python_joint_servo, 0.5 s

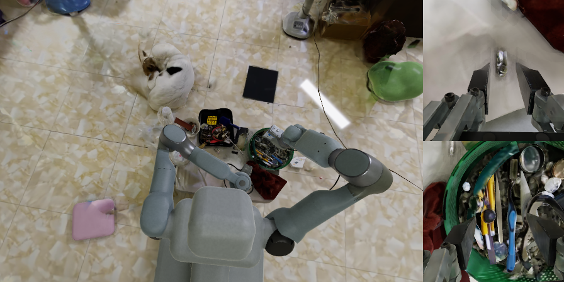R joints -101 -58 36 110 94 -22 -23, 421 -257 121, 9 15 -99, 86 -52 0, 54. L joints -14 -86 76 -115 -150 -7 -75, 226 -142 39, 12 -17 -98, -35 -93 12, 26. Camera 35 29 1311, 32 2 -95, 9 -100 1
right.servo_j([-1.771, -1.012, 0.634, 1.912, 1.643, -0.386, -0.397])
right.gripper.move(0.054)
left.servo_j([-0.242, -1.495, 1.326, -2.003, -2.625, -0.116, -1.316])
left.gripper.move(0.026)

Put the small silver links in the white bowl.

right.servo_j([-1.767, -1.038, 0.616, 1.910, 1.661, -0.363, -0.401])
right.gripper.move(0.055)
left.servo_j([-0.232, -1.500, 1.337, -1.992, -2.618, -0.115, -1.306])
